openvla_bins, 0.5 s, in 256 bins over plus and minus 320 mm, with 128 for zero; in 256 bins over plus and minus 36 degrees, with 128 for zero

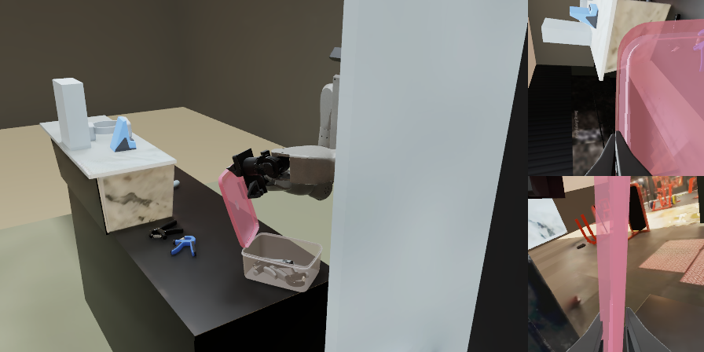R -63 71 1663, -23 32 -92, -92 23 31, 17. L -111 -26 1541, -71 4 70, 29 93 24, 1. Base. Head 0 55. Camera 937, 0 -94 -34

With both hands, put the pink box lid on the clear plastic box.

127 126 127 137 115 165 0 137 127 125 138 115 164 0 128 128 128 128 128
